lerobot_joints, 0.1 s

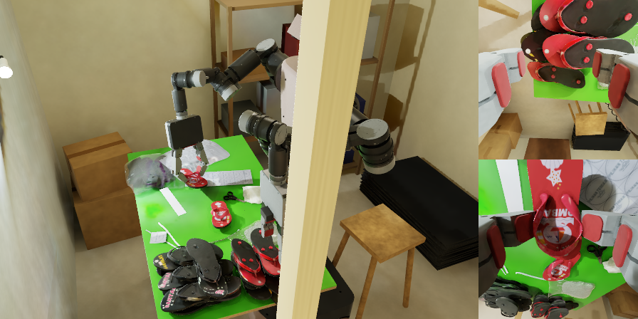R joints -27 103 -138 54 49 -95 -57, 465 -126 78, -2 26 -96, -96 -29 -6, 38. L joints -157 -118 73 -90 54 148 26, 330 427 167, -4 0 -100, 1 -100 0, 105. Camera 746 1242 1120, -28 -78 -56, -94 34 0
{"right_j1.pos": -27.1, "right_j2.pos": 103.3, "right_j3.pos": -138.4, "right_j4.pos": 54.0, "right_j5.pos": 49.2, "right_j6.pos": -95.2, "right_j7.pos": -57.5, "right_grip.pos": 36, "left_j1.pos": -157.0, "left_j2.pos": -117.7, "left_j3.pos": 73.3, "left_j4.pos": -90.3, "left_j5.pos": 53.9, "left_j6.pos": 148.1, "left_j7.pos": 26.4, "left_grip.pos": 99}

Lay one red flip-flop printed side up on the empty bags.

{"right_j1.pos": -27.5, "right_j2.pos": 102.3, "right_j3.pos": -138.3, "right_j4.pos": 55.5, "right_j5.pos": 49.4, "right_j6.pos": -95.7, "right_j7.pos": -56.9, "right_grip.pos": 2, "left_j1.pos": -157.0, "left_j2.pos": -117.7, "left_j3.pos": 73.3, "left_j4.pos": -90.3, "left_j5.pos": 53.9, "left_j6.pos": 148.1, "left_j7.pos": 26.4, "left_grip.pos": 100}
